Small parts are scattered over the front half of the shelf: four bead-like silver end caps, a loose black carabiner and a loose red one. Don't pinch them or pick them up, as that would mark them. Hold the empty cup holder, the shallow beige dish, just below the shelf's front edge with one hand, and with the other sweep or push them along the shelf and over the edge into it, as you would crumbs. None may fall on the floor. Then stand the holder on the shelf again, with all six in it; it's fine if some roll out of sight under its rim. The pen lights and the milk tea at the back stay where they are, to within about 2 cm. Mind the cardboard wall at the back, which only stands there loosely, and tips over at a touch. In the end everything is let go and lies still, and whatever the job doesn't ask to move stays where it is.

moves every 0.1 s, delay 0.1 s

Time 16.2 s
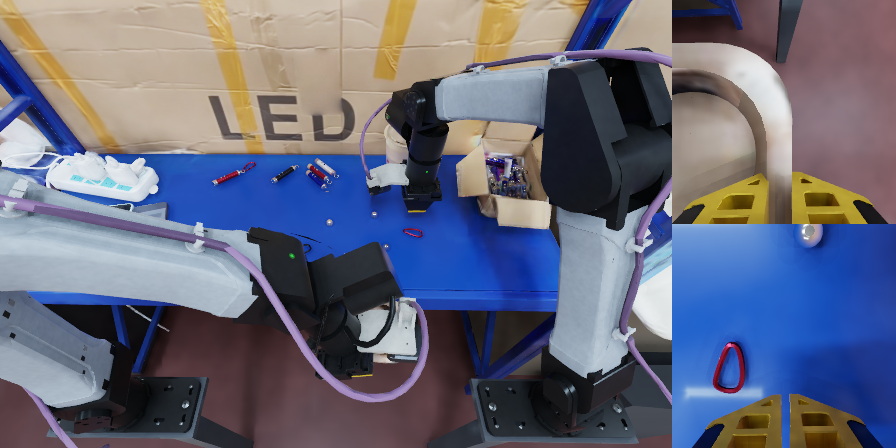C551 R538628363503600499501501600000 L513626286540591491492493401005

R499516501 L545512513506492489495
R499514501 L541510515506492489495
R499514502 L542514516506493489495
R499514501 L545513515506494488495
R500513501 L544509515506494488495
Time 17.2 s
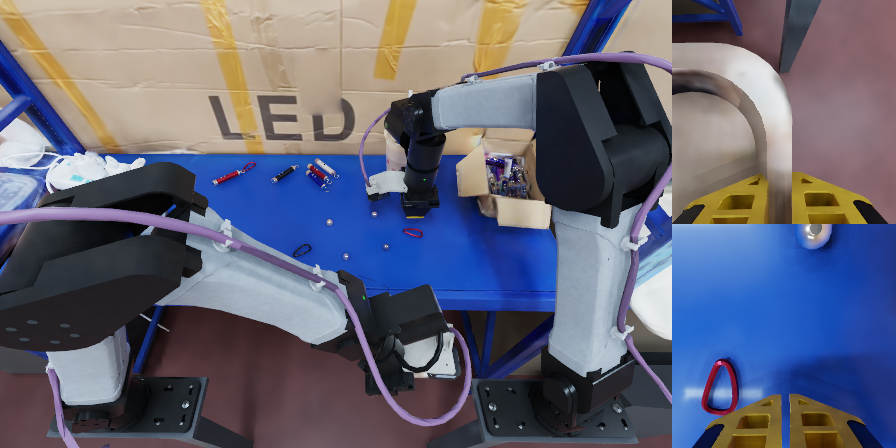C551 R538632363502600500501500600000 L527644286540591492494494400005

R500514500 L524493526506494490495
R500514500 L522492528505495491495
R500513501 L520491529505495491495
R500511501 L519491524505496491495
R500511500 L517491520505497492495
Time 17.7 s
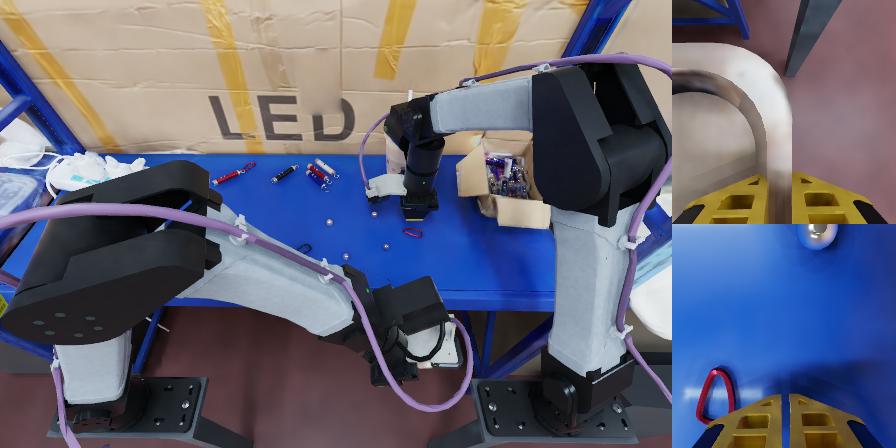C551 R538634363502600500501500600000 L529645291542591494497494400005

R500511500 L517492519505498492495
R500512499 L517492521505498492495
R500512500 L516492522505498492495
R500511499 L516492519504498492495
R500510500 L516492518505498492495
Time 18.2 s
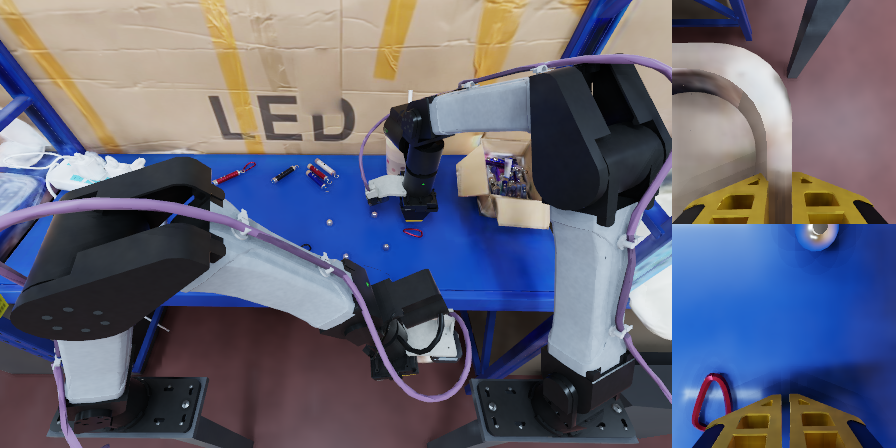C551 R538635363502600500501500600000 L529645292542590493496494400005

R500510500 L516492518505497492495
R500510499 L516491518505497492495
R500510500 L516491518505497492495
R500510500 L516491518505497492495
R500510500 L516491518506496492495
R500510500 L516491519506496492495
R500508495 L514494510506497493495
R499506490 L512497502506497493495
R499504484 L512497503506496493495
R498503479 L512497505505496493495
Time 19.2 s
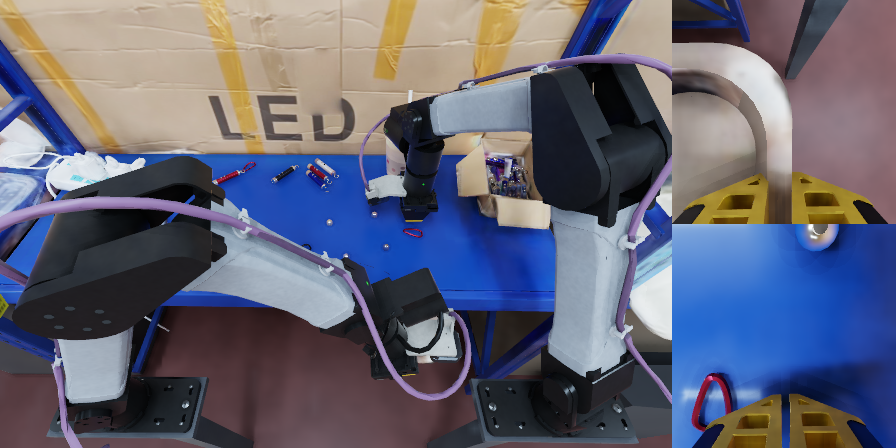C551 R538635363502600501501499600000 L530645292544590494496495400005

R498503474 L508499505504496494495
R498503472 L505500506504496495495
R498502472 L504500506504496496495
R498502472500503501500 L503501505503496497495
R498502474500503502500 L503501505503496497495
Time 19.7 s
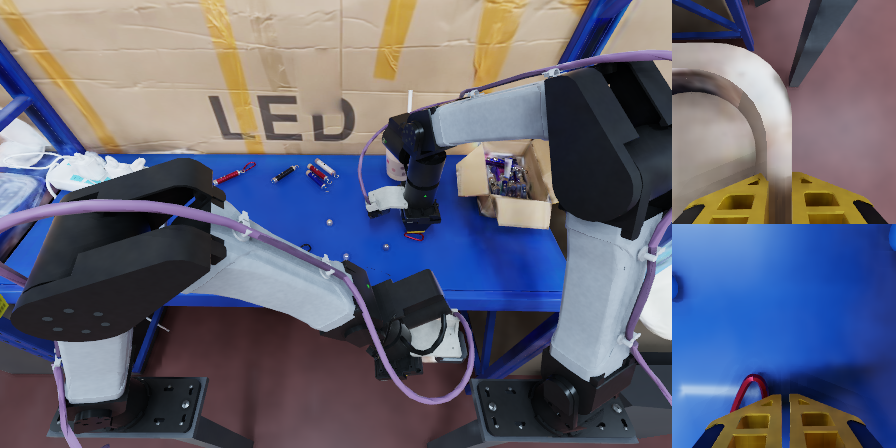C551 R537635354504600500498500600000 L531644292546589494495496400005

R498502474500503502500 L503501505503496497495
R497502474500503502500 L503501505503496497495
R497502473501503502500 L503501505503496497495
R496502473501503502500 L503501506503496497495
R497502473501504503500 L503501505503496497495
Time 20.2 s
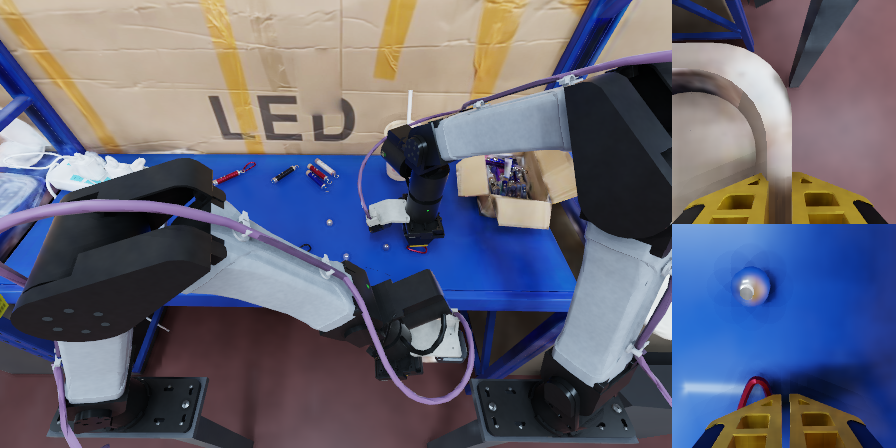C551 R537635345505600500498500600000 L531644292546588495496496400005

R497502475501504503500 L502500504503497498495
R497502475501504503500 L502500504502497498495
R496502474500503503500 L502500504502497498495
R496502474500503503500 L501500504502498498495
R496501473500503503500 L501500504502498498495
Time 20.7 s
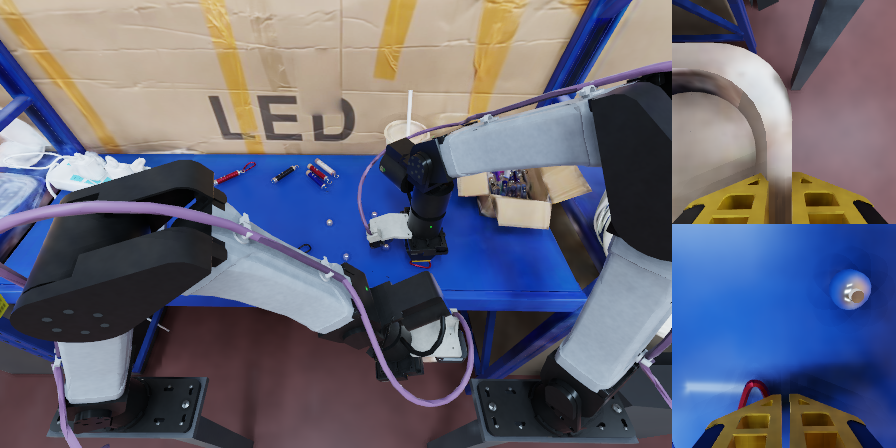C551 R537635337505600500498500600000 L532644292547588496497497400005

R496501473501504503500 L501500504502498499495
R496501473501504504500 L501500504502498499495
R496501474501504504500 L501499504502498499495
R496501476501504504500 L501499504502498499495
R495501476501504504500 L501499504502498499495
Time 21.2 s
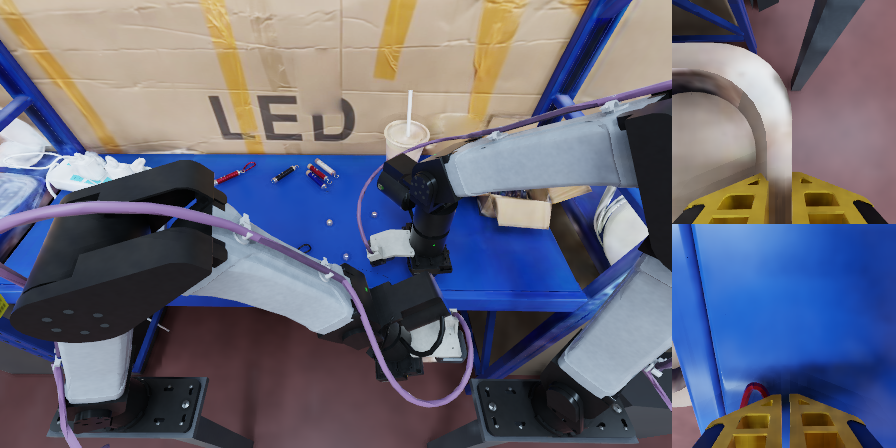C551 R537635328506600500498500600000 L532644292547588496497497400005

R495501476501504504500 L501499504502498499495
R495501475501504505500 L501499504502498499495
R495501475501504505500 L501499504502498499495
R495501476501504505500 L501499504
R495493484501504505500 L501499503
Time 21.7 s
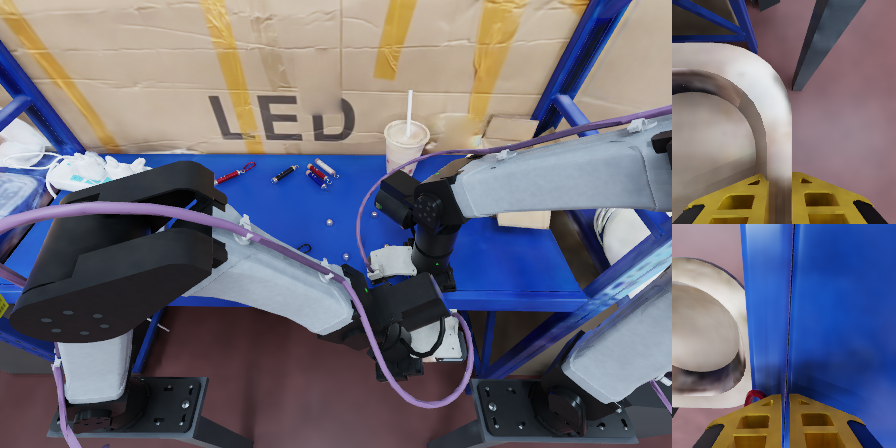C551 R537635319507600500498500600000 L532644292547588497497498400005

R495485492501504505500 L501499503
R494475506501504505500 L501499502
R492467516500504504500 L501499501
R491470517500503505500 L501499501
R493483522499503504500 L499498499
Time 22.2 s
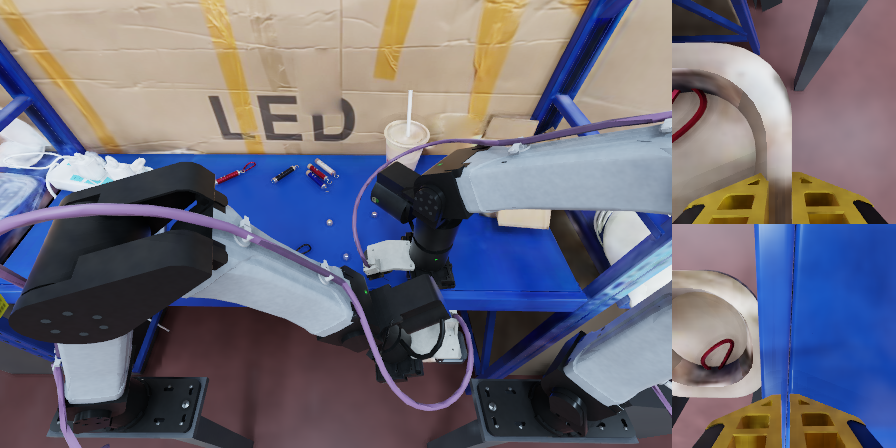C551 R533626324503600505500495600000 L532645292548588497497498400005

R496497523496501501500 L497498496
R493502531495501501500 L494498493
R493500524497500502500 L495497495
R491498525498500503500 L495493495
R491497527498500503500 L495489496499501497495
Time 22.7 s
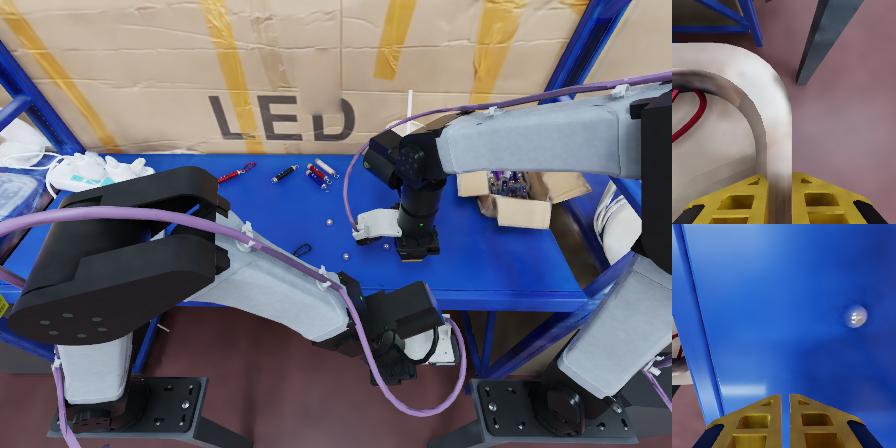C551 R531626335505600503501497600000 L529647292545589499500500400005

R488498537498500503500 L493488496499501496495
R492499526498501503500 L497485496499501496495
R493499524498500502500 L500482497499501495495
R492499525497500502500 L499481498499501494495
R489499536498500502500 L494483498499502495495
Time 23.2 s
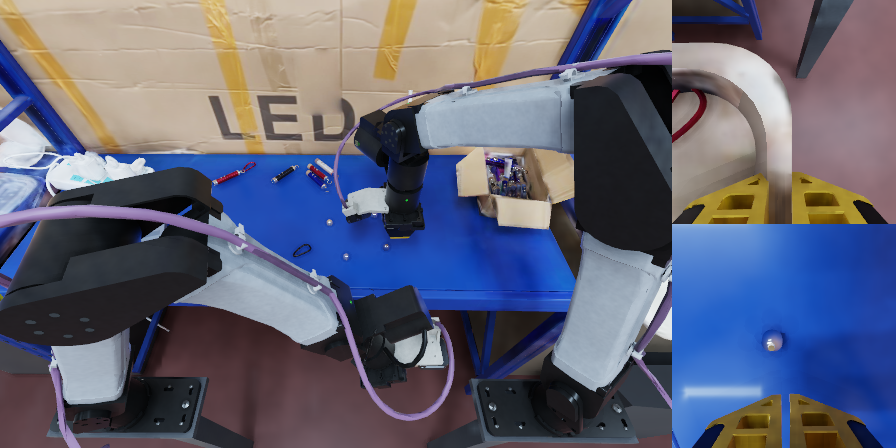C551 R526626349504600503500497600000 L524648292545589500500500400005

R494500526498501502500 L497484498499502495495
R496500524497501502500 L499484498499502495495
R495499525496501502500 L498484499499502495495
R491500536497501502500 L494484499499502496495
R495501524497501502500 L497484500499502496495
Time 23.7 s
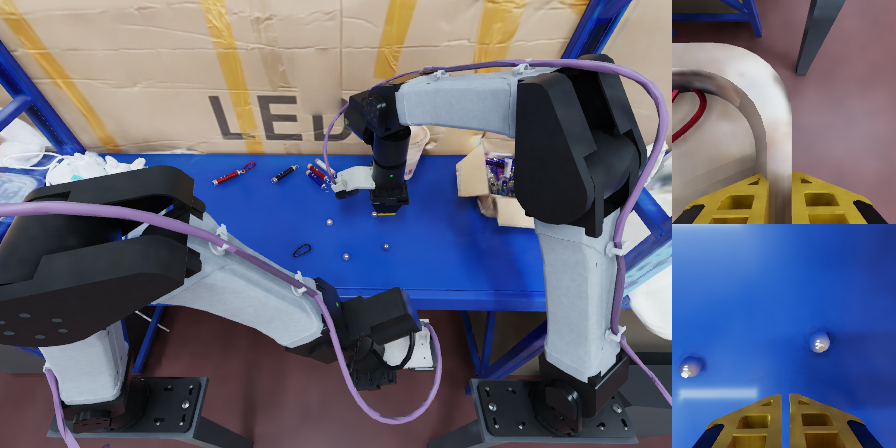C551 R521626364504600504501496600000 L520648291545590500500500400005

R496502521496500501500 L496485500499502495495
R496501523495500501500 L494486500499502495495
R493500529496501502500 L492486500499502496495
R497509521496501501500 L494485502499503496495
R501517509494501501500 L495485504499503495495
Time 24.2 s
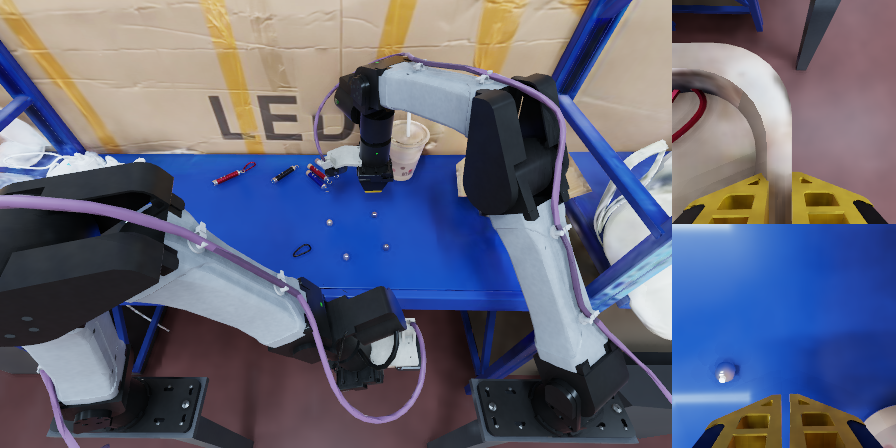C551 R517626378503600506500494600000 L516647292544590500502500400005

R502520498494501501500 L497486507499503495495
R502519495496501501500 L500487508499504495495
R501516494497501502500 L504487507499504495495
R500516494498501503500 L505487506500503496495
R497511496500501504500 L507487503500502496495
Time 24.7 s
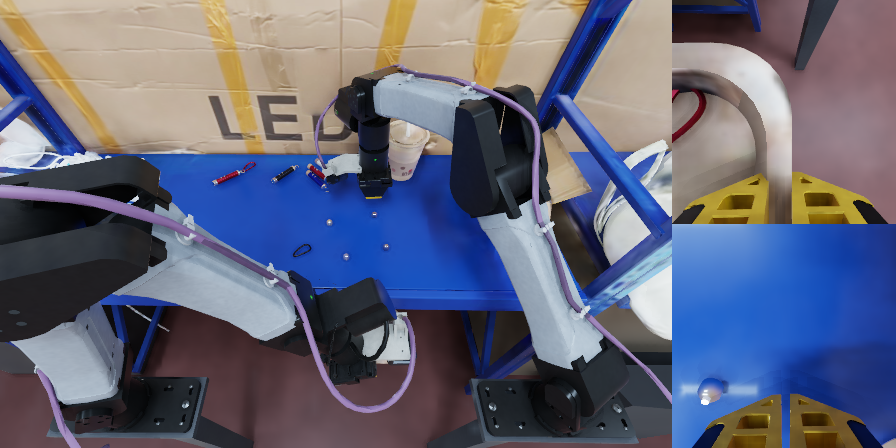C551 R519633376507600499500501600000 L514647293545589498500498400005

R495508496502501505500 L509487501501502496495
R494501493503501505500 L509487501501502496495
R495501489503502505500 L509487502501502496495
R494501483501502504500 L509487502501502496495
R493501479501501504500 L509487502501502496495
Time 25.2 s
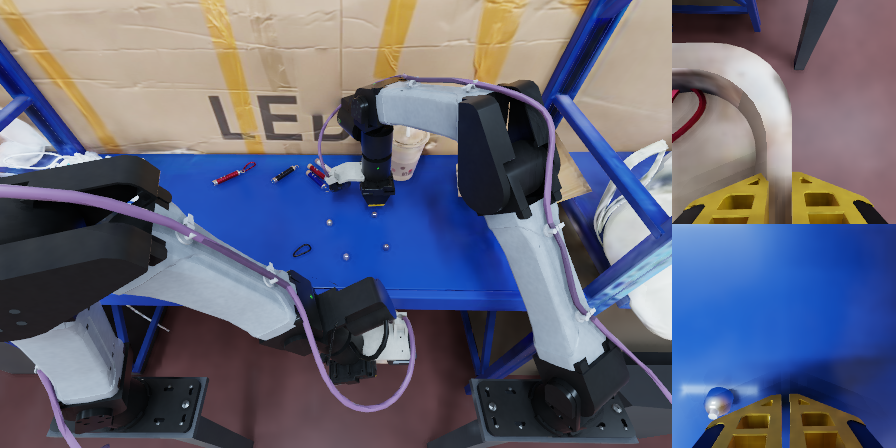C551 R520635373506600500500500600000 L514647293545589498500498400005

R491500477500502504500 L509487502501502496495
R491501475500502504500 L509487502501502496495
R491500475500503504500 L509487502501502496495
R492500474500503505500 L509487501501502496495
R492500474500503505500 L507489501500501497495
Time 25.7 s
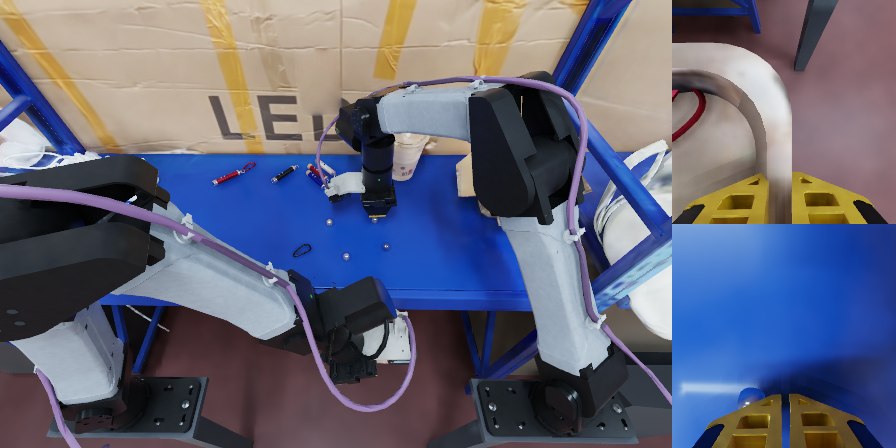C551 R519635364507600500499500600000 L515646293547588498499498400005

R491500474501503505500 L505493501
R491500475501503505500 L502497501
R491500474501503505500 L501497501
R491500475500503505500 L501498501
R492500475500503505500 L501498501
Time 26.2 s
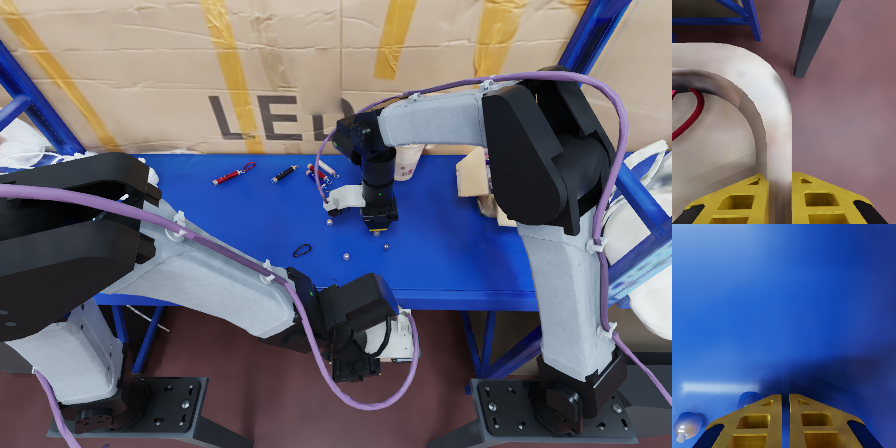C551 R519635356507600501499499600000 L516645293548588498499498400005

R492493487500503505500 L501498501
R493487497500503505500 L501498501
R494486501500503505500 L501498501
R494482505498508507500 L501498501
R495481505496513508500 L501498501
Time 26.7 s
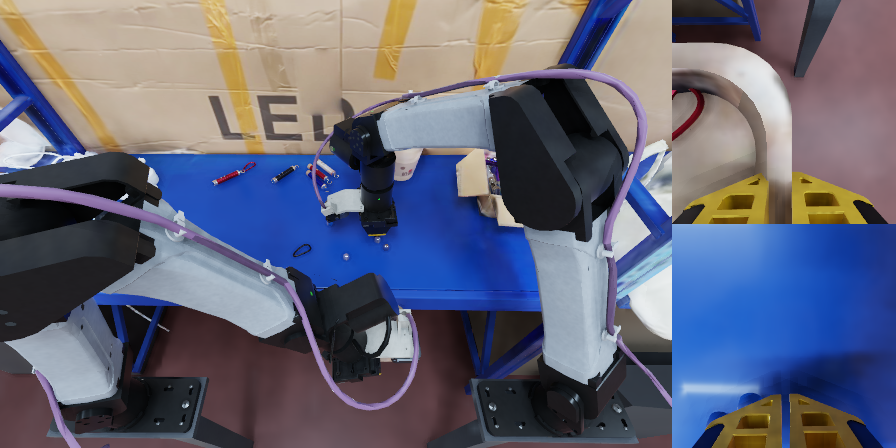C551 R517633354505600501499499600000 L516644293548588498499498400005

R495485503495512507500 L501498501
R499488502493516507500
R500492500490517507500
R500494499490518508500
R499494499490519508500
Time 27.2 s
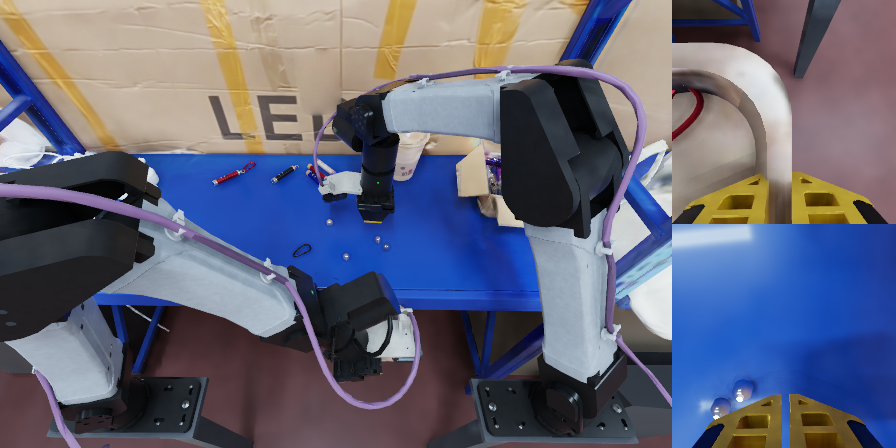C551 R516627357498600497512503599000 L516644293548588498498498400005

R498493498490518508500
R496492500490518508500
R497494500491516508500
R498497498492513506500
R499499496493509504500
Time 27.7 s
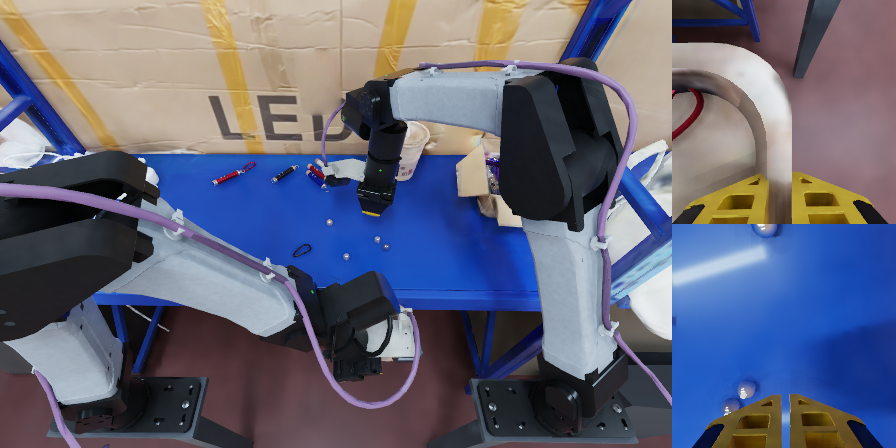C551 R516625359491599491527511596000 L516644293548588497498498400005

R498500496495506504500
R498500497496505504500
R498500497497505503500
R499499497497505503500
R499500498497505503500
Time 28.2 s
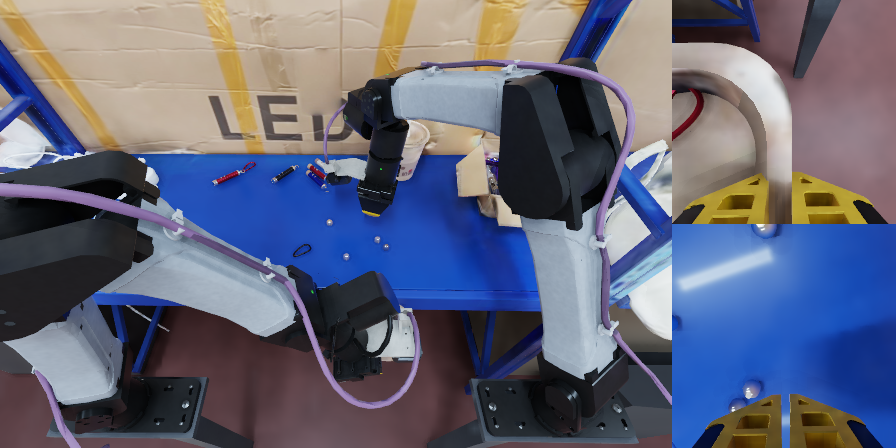C551 R516625358491599490529512595000 L516644293548588497498498400005

R499500498497504503500
R499500498497504503500
R499500498497504503500
R499500498497504503500
R499500498497504503500
R499500498497504503500
R500500498498503502500
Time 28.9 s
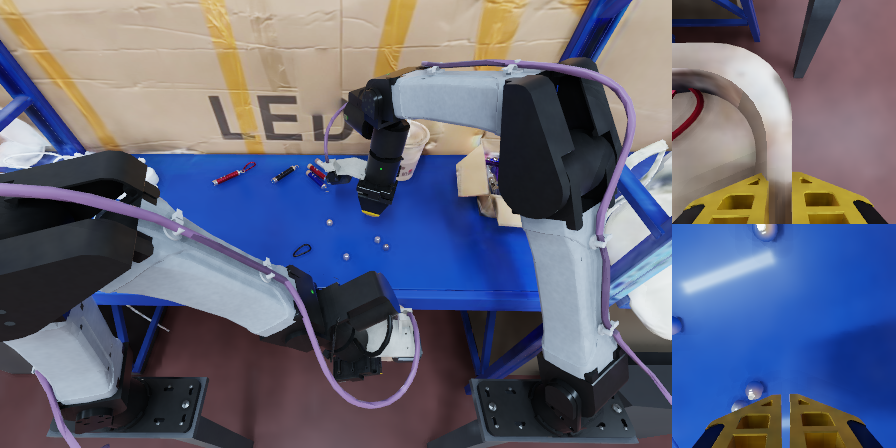C551 R516625358489599489531514594000 L516644293548588497498498400005

hold
R500501498
R500501498
R500501498
hold
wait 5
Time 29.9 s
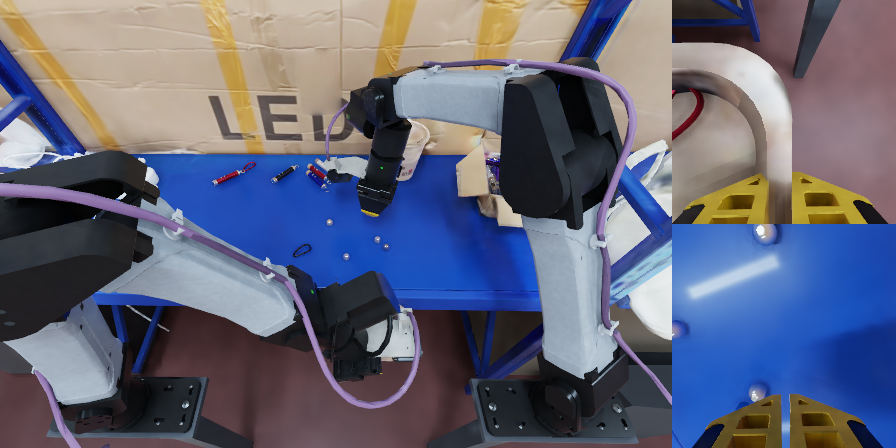C551 R515625358487598488532516593000 L516644293548588497498498400005

hold
hold
hold
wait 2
R500499501498506502500 L500500501
R500499501495512505500 L500500502
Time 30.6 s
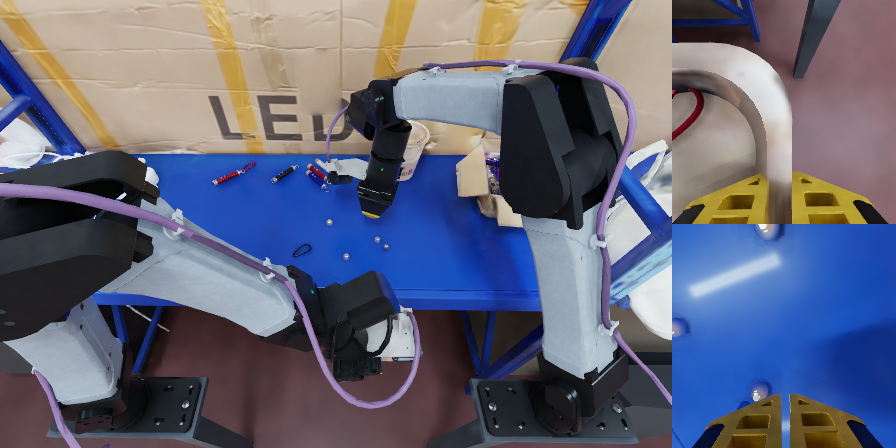C551 R516625357487598487533517593000 L516644293548588497498498400005

R500500502493518507500 L500500502
R501500502491522509500 L500500502
R499499503491523510500 L500501502
R495498505492524511500 L500501502
R493495507494524511500 L500501502
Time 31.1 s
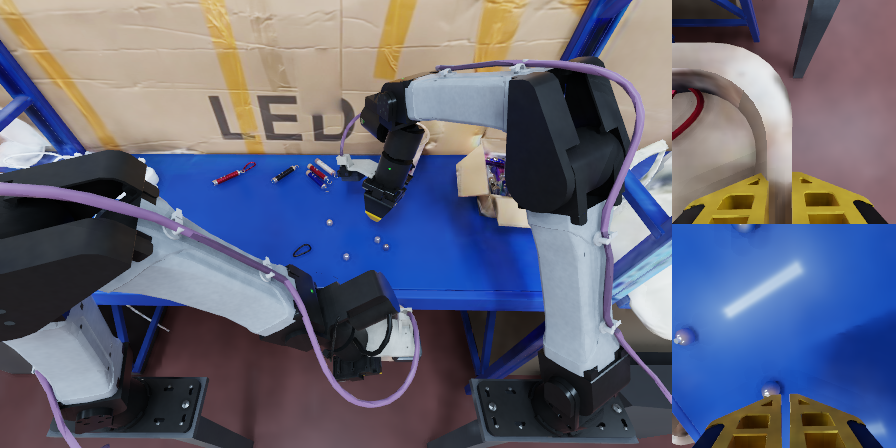C551 R518627356476595478554531578000 L516644293548588497498498400005

R492494508494524512500 L500501502
R492491509495525512500 L500501502
R492488510496525513500 L500501502
R491485511497525513500 L500501502
R491484513498525513500 L500500502
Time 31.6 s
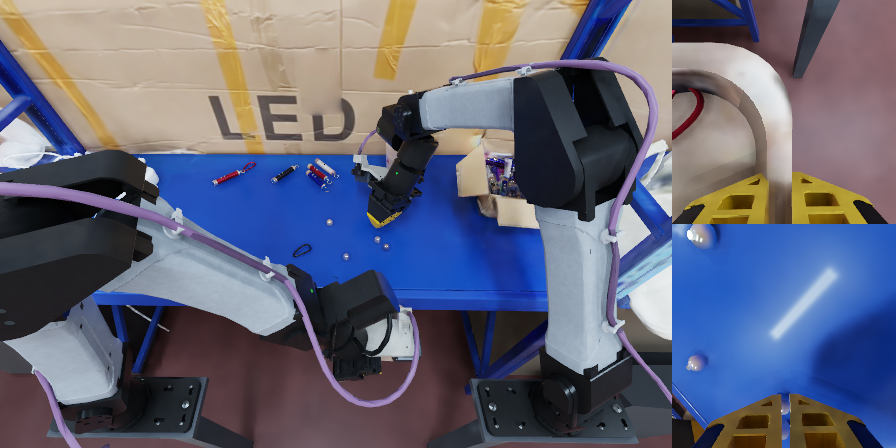C551 R519631354461589475572546552000 L516644293548588497498498400005

R490484514498525513500
R491485515497525513500
R491488515498524513500
R492490515498524513500
R491495514499521512500
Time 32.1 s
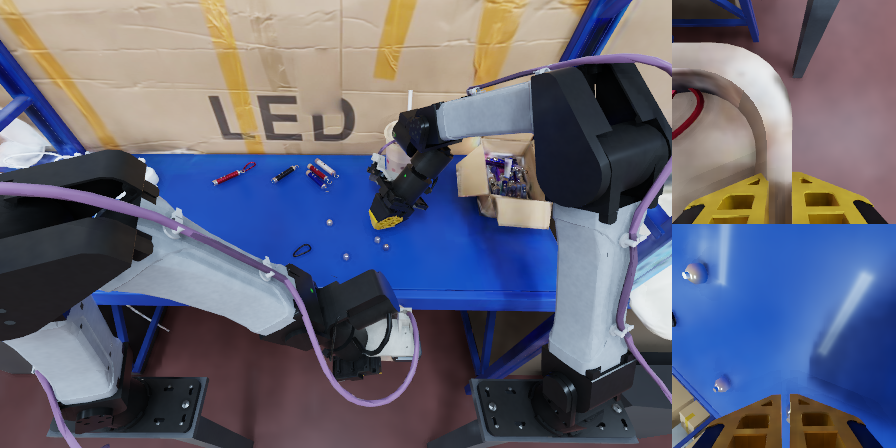C551 R518632353446582479579557522000 L516644293548588497498497400005

R491499515501520512500
R491499516504513510500
R491497517506508508500
R492497515508504505500
R494500510508502503500
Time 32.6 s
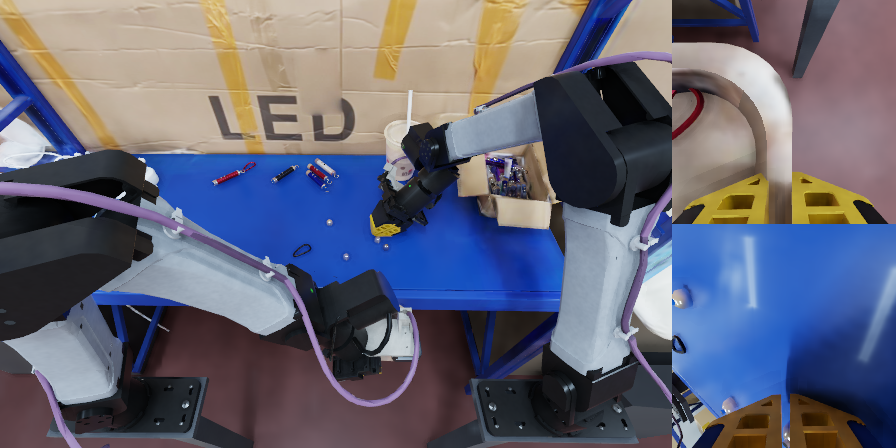C551 R517635353437576485576564506000 L516644293548588497498497400005

R495500502507501502500
R496500496506500501500
R498500491505500500500
R497500486505500499500
R496500482504500498500
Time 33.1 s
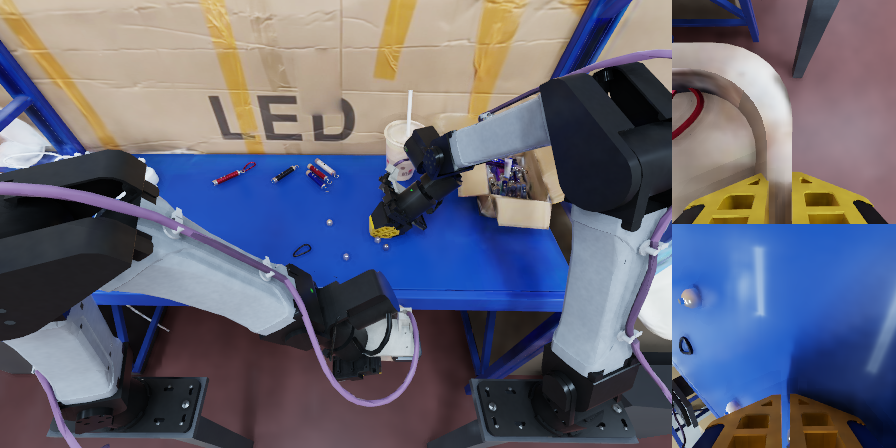C551 R517635351434574488574567506000 L516644293548588497498497400005

R494500480504499498500
R494500482505499498500
R495500483506499498500
R495500484506500497500
R495500484506500497500
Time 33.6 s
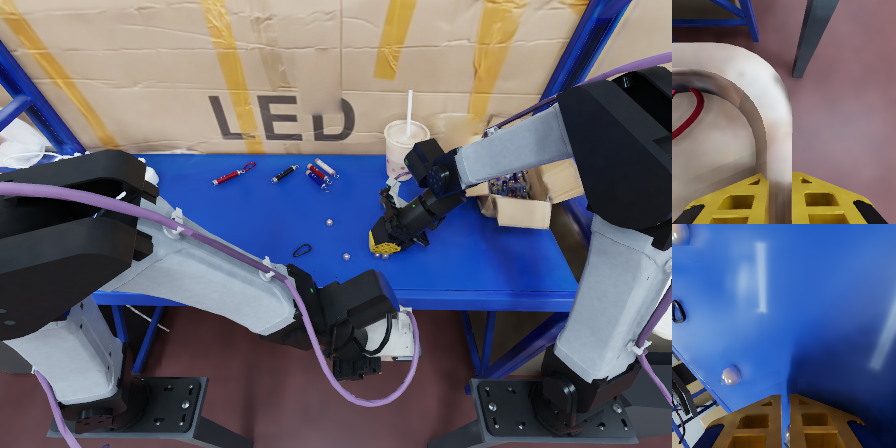C551 R516635340434574487574567505000 L516644293548588497498497400005

R495500484506500497500
R496500485506500498500
R496500485506500498500
R496500485506500498500
R496500485506500498500
